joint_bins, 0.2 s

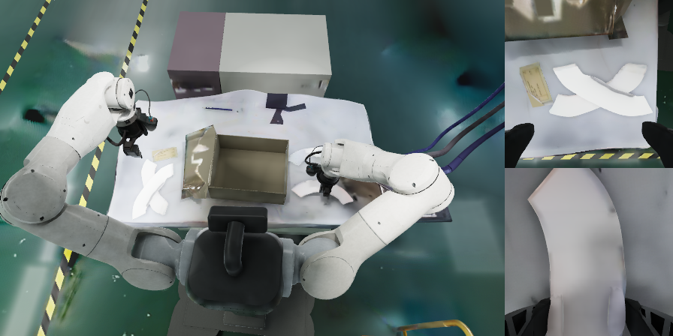R joints -133 45 101 -111 56 27 32, 357 -297 57, 4 0 -100, 99 -15 4, 50. L joints 103 44 -104 -96 -44 14 -81, 376 339 294, 0 0 -100, -100 1 0, 82. Camera -142 -38 1150, 46 2 -89, 4 -100 0

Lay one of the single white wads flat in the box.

165 134 121 115 133 132 138 105 128 128 128 128 128 128 128 255
